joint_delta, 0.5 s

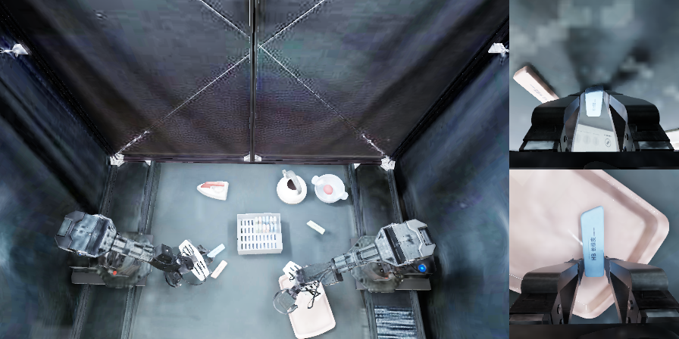R joints 14 4 39 0 45 -32, -75 -181 15, 0 0 -100, 68 73 -1, 20. L joints -10 1 56 57 25 79, 21 158 13, 30 -37 -88, 78 63 0, 20. Camera -211 -2 1252, 44 0 -90, 1 -100 1

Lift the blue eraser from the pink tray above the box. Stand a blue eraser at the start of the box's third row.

R491393561471446531480 L509405519482486481480
